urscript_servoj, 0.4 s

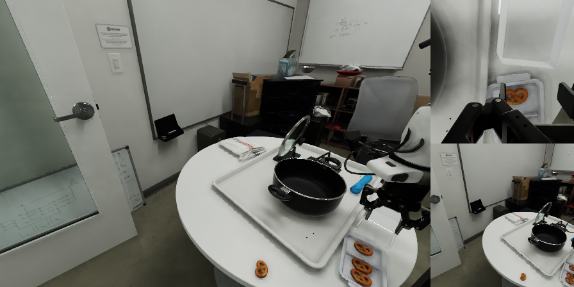R joints -10 37 2 -148 3 184 -99, 382 -49 88, 0 0 -100, -100 3 0, 63. Camera 476 533 532, 62 -63 -47, -71 -70 -1
servoj([-0.1687, 0.6541, 0.0366, -2.5791, 0.0470, 3.2065, -1.7334])
rq_move(76)

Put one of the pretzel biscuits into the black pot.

servoj([-0.0734, 0.7238, 0.0414, -2.5273, 0.0754, 3.2301, -1.6721])
rq_move(89)
